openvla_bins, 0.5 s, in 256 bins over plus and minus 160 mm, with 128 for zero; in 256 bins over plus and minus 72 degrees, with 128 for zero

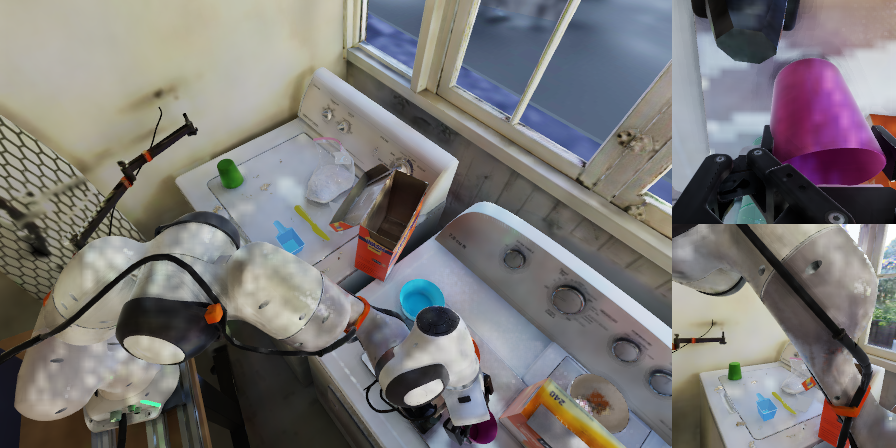R 301 429 746, 39 79 48, 68 -60 43, 72. Camera 923, 0 -58 -81

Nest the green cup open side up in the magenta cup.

128 128 128 128 128 127 254
